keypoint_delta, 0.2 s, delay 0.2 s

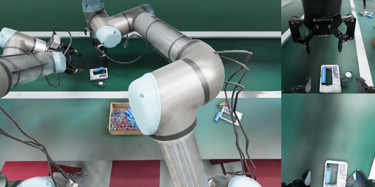R -174 786 601, -2 100 -4, 26 -3 -97, 87. L -271 763 563, 73 68 12, 18 -2 -98, 87. Camera 869, 0 88 47, 100 0 0

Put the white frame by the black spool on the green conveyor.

R546506506518506494481493480 L500500500501499496499500504
